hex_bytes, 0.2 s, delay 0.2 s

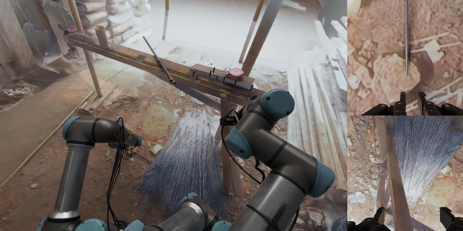R 267 554 461, 1 87 50, -100 1 0, 87. L -375 1241 765, 0 100 0, -49 0 -87, 23. Camera 1284, 1 74 67, 100 -2 0

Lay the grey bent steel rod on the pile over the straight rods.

80080080080080080000C8017FC833800800800AD0
